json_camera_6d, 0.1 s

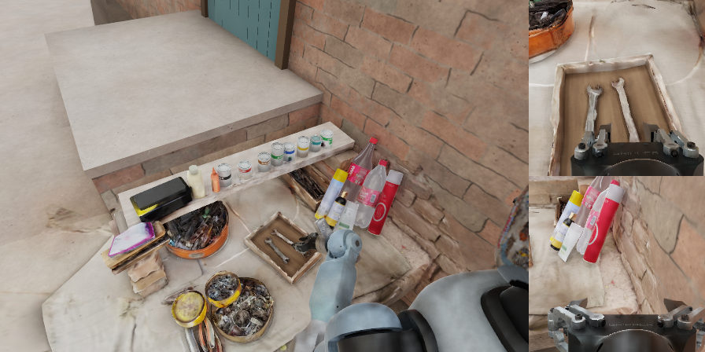R 679 282 969, -28 -11 95, 94 -22 25, 104. L 126 261 1220, -41 17 90, 80 -41 44, 43. Camera 1099, 1 -72 -69
{"right": {"position": [0.679, 0.282, 0.969], "rotation": [-0.185, -0.968, -0.169, 0.943, -0.223, 0.248], "gripper": 0.104}, "left": {"position": [0.126, 0.261, 1.220], "rotation": [-0.446, -0.894, -0.036, 0.795, -0.415, 0.443], "gripper": 0.043}}

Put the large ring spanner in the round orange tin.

{"right": {"position": [0.679, 0.282, 0.969], "rotation": [-0.185, -0.968, -0.169, 0.943, -0.223, 0.248], "gripper": 0.104}, "left": {"position": [0.122, 0.268, 1.248], "rotation": [-0.522, -0.845, -0.116, 0.687, -0.498, 0.529], "gripper": 0.043}}
